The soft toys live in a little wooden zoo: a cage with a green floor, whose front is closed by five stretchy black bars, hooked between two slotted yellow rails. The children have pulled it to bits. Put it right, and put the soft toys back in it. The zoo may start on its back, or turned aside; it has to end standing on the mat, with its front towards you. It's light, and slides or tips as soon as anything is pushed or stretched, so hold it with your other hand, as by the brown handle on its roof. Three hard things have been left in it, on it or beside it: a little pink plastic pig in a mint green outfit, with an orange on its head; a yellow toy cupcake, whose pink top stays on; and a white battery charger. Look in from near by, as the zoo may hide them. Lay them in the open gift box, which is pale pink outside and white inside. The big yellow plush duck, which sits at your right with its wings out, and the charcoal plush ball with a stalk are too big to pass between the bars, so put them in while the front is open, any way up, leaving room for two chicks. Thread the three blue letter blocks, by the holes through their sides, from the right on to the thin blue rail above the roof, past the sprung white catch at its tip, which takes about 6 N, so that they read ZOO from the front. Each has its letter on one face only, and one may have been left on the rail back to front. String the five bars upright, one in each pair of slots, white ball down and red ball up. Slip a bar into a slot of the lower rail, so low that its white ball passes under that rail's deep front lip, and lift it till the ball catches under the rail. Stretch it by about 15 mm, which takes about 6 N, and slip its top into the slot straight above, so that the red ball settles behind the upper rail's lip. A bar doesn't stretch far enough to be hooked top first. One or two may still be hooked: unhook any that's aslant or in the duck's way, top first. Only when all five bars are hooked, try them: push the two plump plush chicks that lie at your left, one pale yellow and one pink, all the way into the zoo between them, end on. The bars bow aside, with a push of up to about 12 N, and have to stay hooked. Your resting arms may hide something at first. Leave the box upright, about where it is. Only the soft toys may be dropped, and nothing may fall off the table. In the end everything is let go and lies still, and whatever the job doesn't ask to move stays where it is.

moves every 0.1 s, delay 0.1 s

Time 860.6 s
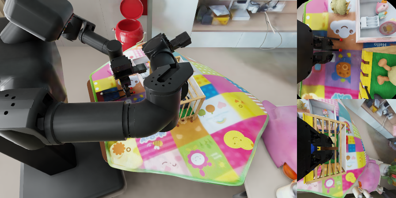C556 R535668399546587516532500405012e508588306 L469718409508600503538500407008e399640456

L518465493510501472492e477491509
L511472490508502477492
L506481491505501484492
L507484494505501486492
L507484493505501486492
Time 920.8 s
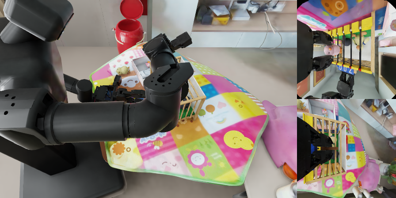C556 R535668399547587516531500405012e508588306 L503691380599500488500400500040e363658408

R497501501 L511500505e511504510
R497501501 L511501504e511503511
R497500501 L510501502
R497500501 L509501502
R497501501 L506500499
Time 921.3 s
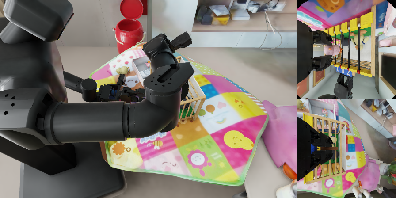C556 R535668399547587516531500405012e508588306 L508691382599500488500400500040e367659410

R497501501 L504500496
R497500501 L504500491
R497500501 L505500490e507502500
R497501501 L504500490e507502503
R497501501 L503500490
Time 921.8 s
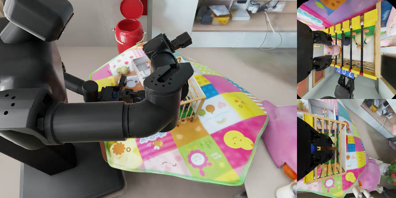C556 R535668399547587516531500405012e508588306 L511690378599500489500400500040e370660409

R497500501 L502501498
R497500501 L502501506500499500490
R497501501 L503501512500498500490
R497501501 L504501515500497500490
R497500501 L506500513500497500490
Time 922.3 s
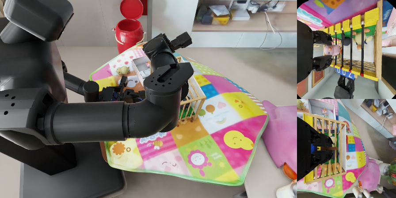C556 R535668399547587516531500405012e508588306 L512691380600500490500400500040e372661409

R497500501 L508500509500497500490e509502506
R497501501 L506500505e507501506
R497501501 L503500502
R497500501 L501500502
R497500501 L501500502
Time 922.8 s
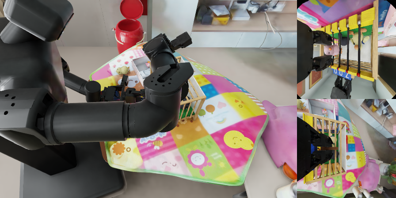C556 R535668399547587516531500405012e508588306 L514691382600500493500400500040e374661410

R497501501 L501500502
R497501501 L501500502
R497500501 L501500502
R497500501 L501500502
R497501501 L500500502
R497501501
R497500501
R497500501
R497501501
R497501501
R497500501
R497500501
R497501501 L506500502500497500490
R497501501 L511500503500495500490
R497500501 L516499502500494500490
R497500501 L517500501500493500490
R497501501 L519500501500493500490e521505490
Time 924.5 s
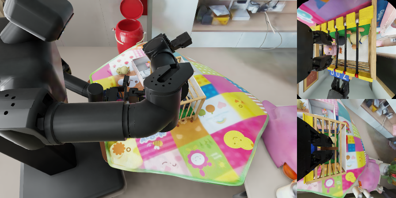C556 R535668399547587516531500405012e508588306 L520690386600500503500400500040e379663406

R497501501 L520500500500494500490e524504495
R497500501 L522499500500495500490
R497500501 L522499500500495500490
R497501501 L522500503500495500490
R497501501 L523500505500494500490e529501497
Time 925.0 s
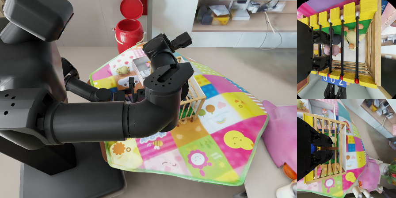C556 R535668399547587516531500405012e508588306 L530690389599500515500400500040e390664400

R497500501 L524499505500494500490e531500499
R497500501 L525496502500495500490
R497501501 L521497502500496500490
R497501501 L517499501500497500490
R497500501 L509501500500498500524e515498503
